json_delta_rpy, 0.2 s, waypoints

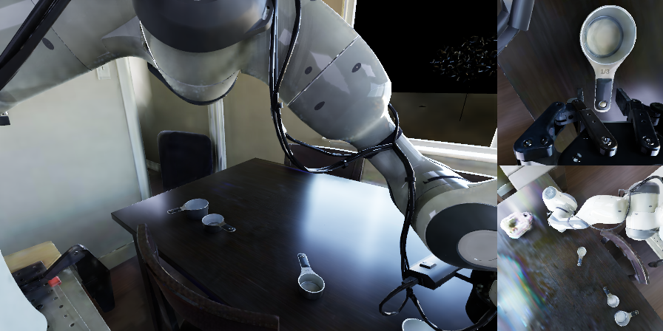R 480 -527 33, -2 1 -100, 93 -38 -2, 51. Camera 69 -423 478, 71 62 -33, 65 -76 -1

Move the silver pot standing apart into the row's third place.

{"arm": {"position": {"x": 4.0, "y": -4.1, "z": -7.2}, "rotation": {"roll": -0.7, "pitch": -0.6, "yaw": 0.8}, "grip": 0.53}}
